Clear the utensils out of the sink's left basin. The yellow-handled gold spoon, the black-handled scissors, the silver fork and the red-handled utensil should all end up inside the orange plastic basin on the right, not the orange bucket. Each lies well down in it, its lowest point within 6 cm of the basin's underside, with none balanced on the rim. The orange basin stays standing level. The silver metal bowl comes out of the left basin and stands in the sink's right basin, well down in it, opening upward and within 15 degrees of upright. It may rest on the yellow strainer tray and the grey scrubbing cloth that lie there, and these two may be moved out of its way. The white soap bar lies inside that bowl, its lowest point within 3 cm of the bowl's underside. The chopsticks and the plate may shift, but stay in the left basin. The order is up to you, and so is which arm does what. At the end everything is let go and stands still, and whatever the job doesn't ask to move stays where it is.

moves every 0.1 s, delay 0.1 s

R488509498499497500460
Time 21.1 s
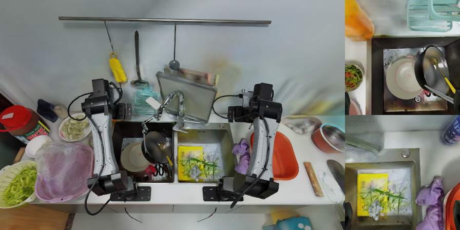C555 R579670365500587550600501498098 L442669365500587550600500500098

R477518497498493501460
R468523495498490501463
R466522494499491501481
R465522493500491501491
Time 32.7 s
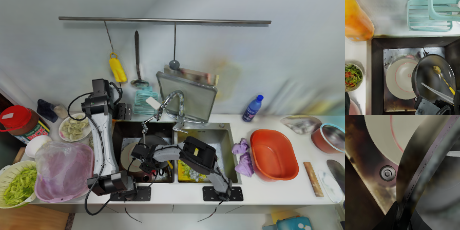C555 R468753334479597514546498589008 L442669365500587550600500500098

R502443500516484493493
R507434498515484496493
R515428495514486499493
R521425494514489501493
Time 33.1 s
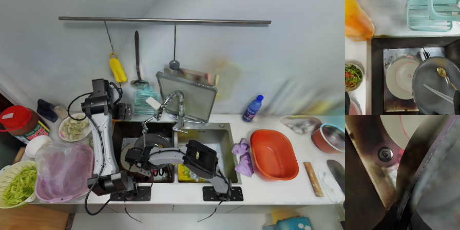C555 R471743328491598518529485594008 L442669365500587550600500500098

R532433493513493500493
R538443492511495500493
R541457492509497500493
R544469493507499498493
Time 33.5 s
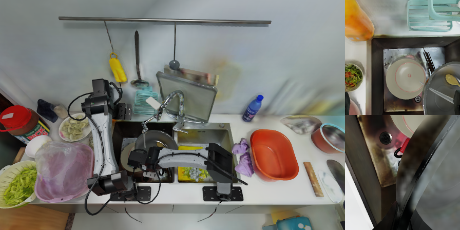C555 R480724321491597523520479596008 L442669365500587550600500500098

R541477495506501498493
R541481497505503499493
R543483497505504499493
R543484497505504500493
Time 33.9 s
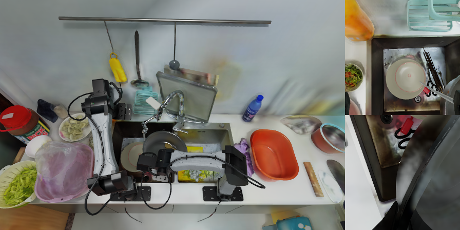C555 R492718316495597523518478596008 L442669365500587550600500500098

R544488498504505500493
R546492499503506500493
R545494500502506499493
R546499500500507499493
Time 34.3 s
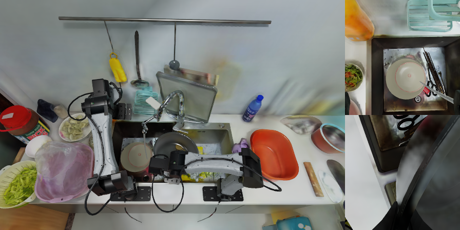C555 R506715313498597522521478595008 L442669365500587550600500500098

R545504501499507499493
R545506501498507499493
R545512505498507499493
R544516508498506499493
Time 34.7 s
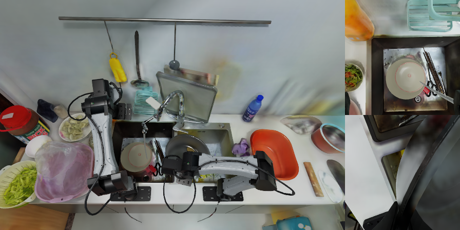C555 R519716311501598519526481595008 L442669365500587550600500500098

R541518508498505498493
R537523510497502497493
R534528513497500497493
R532529514498498497493
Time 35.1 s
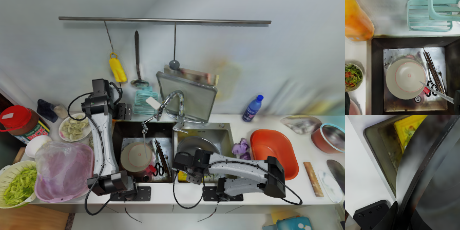C555 R531722314505599514533485593008 L442669365500587550600500500098

R529531514498496497493
R525534515499494498493
R524534514499493498493
R523536513498491497493
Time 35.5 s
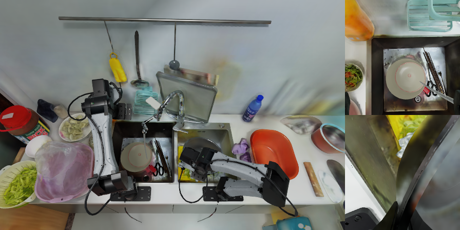C555 R538733318506599511535488593008 L442669365500587550600500500098

R521538513498490497493
R519536512498490497493
R520537509498489496493
R517539510499488497493
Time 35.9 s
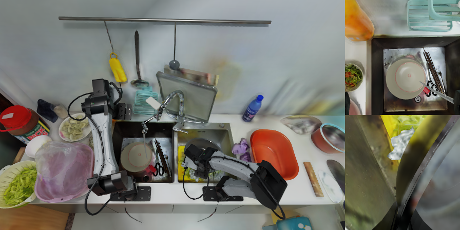C555 R542745324505599509530490595008 L442669365500587550600500500098

R515530506500489497493
R515530503500489496493
R513533505501489498493
R513536506502488497493
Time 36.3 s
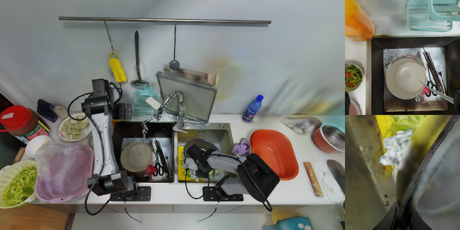C555 R544755327504599511521489597008 L442669365500587550600500500098

R515533502501488496493
R514523499501491496493
R512518499502492496493
R510517500503493497493
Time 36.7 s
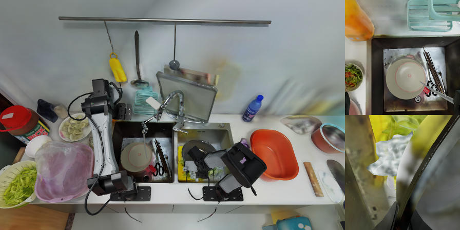C555 R545765329503599513511487599008 L442669365500587550600500500098

R510516501503494497493
R512512498502495496493
R513510498503496496493
R512509499504496496493
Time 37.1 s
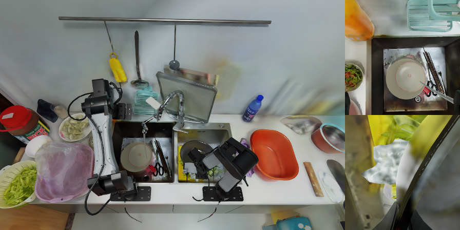C555 R544770330501599515505485599008 L442669365500587550600500500098

R511509499504496496493
R512509499503497496493
R512509498503497496493
R512507496502497496493
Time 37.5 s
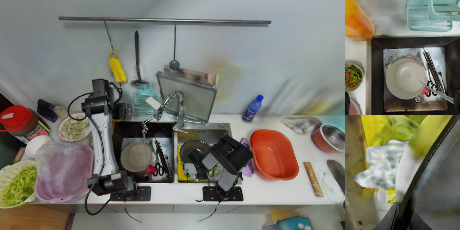C555 R544773332501598519502481598008 L442669365500587550600500500098

R512505494501498496493
R512503492499498496493
R512503491499498497493
R512503491499498497493
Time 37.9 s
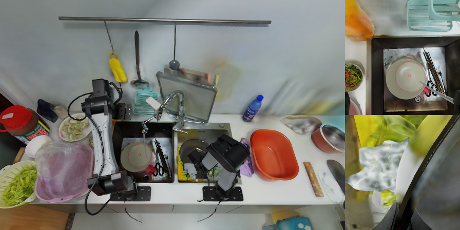C555 R545774333501598521501479598008 L442669365500587550600500500098

R512503491499498497493
R512503491498499497493
R512503491498499497493
R512503491498499497493
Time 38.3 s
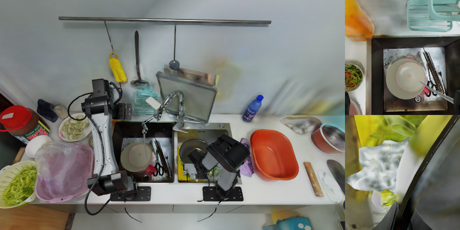C555 R545774333501598521501479598008 L442669365500587550600500500098

R511503490498499497493
R511503491499499497493
R512503491499499497493
R512503491498499497493
R512502491498499497493
R512502491498499497493
R511502491498499497493
R511502491498499497493
R511502491499499497493
R511502491499499497493
R512502491498499497493
R512502491498499497493
R512502491498499497493
R511502491498499497493
R511502491498499497493
